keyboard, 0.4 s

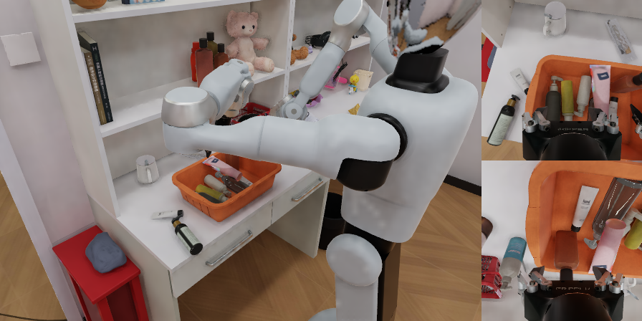R 25 676 1195, -56 72 41, -58 1 -81, 86. L -90 593 1022, -25 94 22, 59 -3 81, 75. Camera 835, 0 53 85, 100 0 0

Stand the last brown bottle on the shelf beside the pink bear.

R> a19 f18 w12 e3 j1 L> x1
